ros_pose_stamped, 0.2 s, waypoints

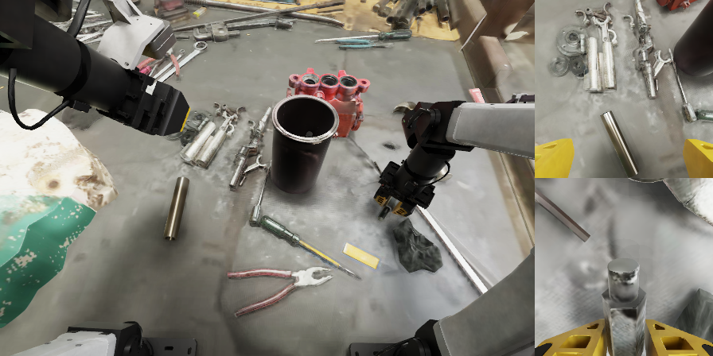R 300 -261 29, -7 1 -100, -62 -78 3, 21. L 318 183 281, 50 -24 -83, -43 -90 0, 68. Camera 33 21 546, 54 -1 -84, 2 -100 2
right_pose: {position: {x: 0.2997, y: -0.2610, z: 0.0287}, orientation: {x: 0.943, y: -0.330, z: -0.036, w: 0.005}}
right_gripper: {position: 0.0212}
left_pose: {position: {x: 0.3181, y: 0.1832, z: 0.2808}, orientation: {x: 0.934, y: -0.210, z: 0.283, w: 0.065}}
left_gripper: {position: 0.0677}

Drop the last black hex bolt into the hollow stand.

right_pose: {position: {x: 0.3128, y: -0.2519, z: 0.0960}, orientation: {x: 0.953, y: -0.301, z: 0.033, w: -0.001}}
right_gripper: {position: 0.0000}
left_pose: {position: {x: 0.3183, y: 0.1832, z: 0.2811}, orientation: {x: 0.934, y: -0.210, z: 0.283, w: 0.064}}
left_gripper: {position: 0.0687}
